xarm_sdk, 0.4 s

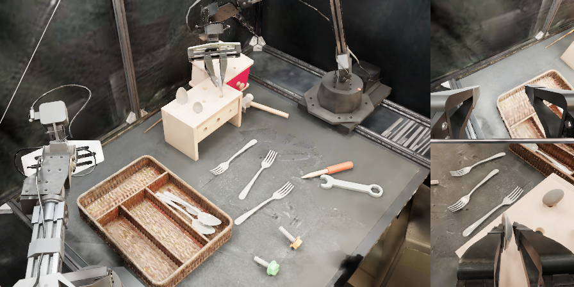R 217 -146 173, -68 55 -49, 63 77 -2, 8. L 229 330 220, 66 -38 -65, -50 -87 0, 60. Camera -464 611 917, 49 -53 -69, -74 -67 0
right.set_servo_cartesian([217.3, -146.5, 173.2, -177.6, -60.7, 138.6])
right.set_gripper_position(110)
left.set_servo_cartesian([229.3, 329.9, 220.1, 179.7, -49.2, -29.6])
left.set_gripper_position(850)

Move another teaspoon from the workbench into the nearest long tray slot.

right.set_servo_cartesian([222.0, -144.6, 231.6, -180.1, -60.5, 140.8])
right.set_gripper_position(0)
left.set_servo_cartesian([229.3, 330.0, 220.0, 179.6, -49.2, -29.5])
